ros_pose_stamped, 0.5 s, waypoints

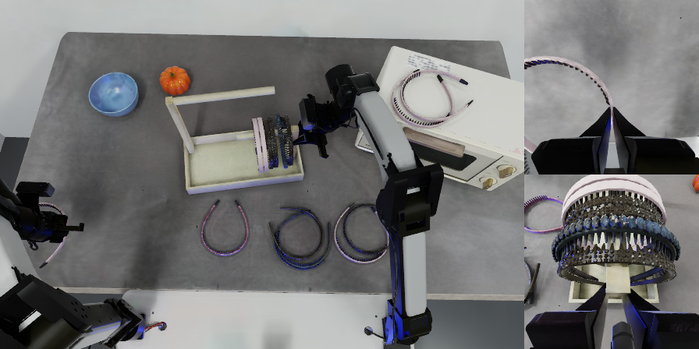R 438 -72 95, -10 64 -76, 99 14 -1, 15. L 199 460 90, 13 -5 -99, -5 -100 4, 2. Camera 4 0 929, 38 1 -93, 1 -100 -1
right_pose: {position: {x: 0.4377, y: -0.0722, z: 0.0950}, orientation: {x: -0.616, y: -0.707, z: -0.223, w: 0.265}}
right_gripper: {position: 0.0146}
left_pose: {position: {x: 0.1991, y: 0.4603, z: 0.0899}, orientation: {x: 0.997, y: -0.023, z: 0.068, w: 0.023}}
left_gripper: {position: 0.0020}

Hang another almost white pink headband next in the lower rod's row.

right_pose: {position: {x: 0.4378, y: -0.0721, z: 0.0952}, orientation: {x: -0.616, y: -0.707, z: -0.224, w: 0.266}}
right_gripper: {position: 0.0000}
left_pose: {position: {x: 0.2548, y: 0.3206, z: 0.1269}, orientation: {x: 0.926, y: -0.173, z: 0.313, w: 0.124}}
left_gripper: {position: 0.0000}
